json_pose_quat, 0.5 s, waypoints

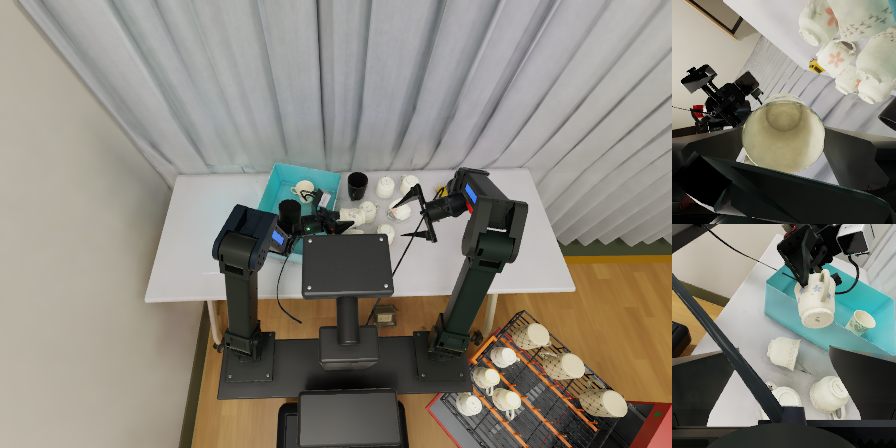R 337 -164 212, -7 87 -49, 93 23 27, 83. L 363 -12 178, 27 -95 -17, 75 32 -58, 65. Camera -84 23 993, 47 0 -88, 0 -100 0
{"right": {"position": [0.337, -0.164, 0.212], "rotation": [0.310, -0.477, -0.721, -0.396], "gripper": 0.083}, "left": {"position": [0.363, -0.012, 0.178], "rotation": [0.368, 0.250, 0.724, -0.526], "gripper": 0.065}}

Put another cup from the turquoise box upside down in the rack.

{"right": {"position": [0.357, -0.140, 0.222], "rotation": [0.328, -0.490, -0.704, -0.397], "gripper": 0.084}, "left": {"position": [0.355, -0.032, 0.190], "rotation": [0.390, 0.272, 0.681, -0.557], "gripper": 0.023}}
